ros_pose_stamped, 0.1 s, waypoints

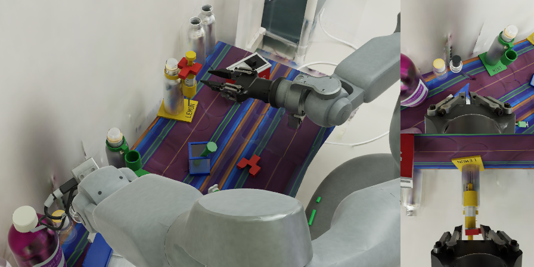R 532 -126 169, 98 -4 -21, 4 100 -1, 35. L 549 297 158, 37 -29 -88, -44 -89 10, 6. Camera 141 676 1068, 29 -55 -78, -89 -46 0
right_pose: {position: {x: 0.5320, y: -0.1257, z: 0.1691}, orientation: {x: 0.012, y: 0.778, z: -0.015, w: 0.628}}
right_gripper: {position: 0.0348}
left_pose: {position: {x: 0.5486, y: 0.2966, z: 0.1576}, orientation: {x: 0.948, y: -0.208, z: 0.219, w: 0.103}}
left_gripper: {position: 0.0062}

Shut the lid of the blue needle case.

right_pose: {position: {x: 0.5320, y: -0.1257, z: 0.1691}, orientation: {x: 0.012, y: 0.779, z: -0.012, w: 0.627}}
right_gripper: {position: 0.0352}
left_pose: {position: {x: 0.5541, y: 0.3084, z: 0.1548}, orientation: {x: 0.949, y: -0.204, z: 0.218, w: 0.099}}
left_gripper: {position: 0.0068}
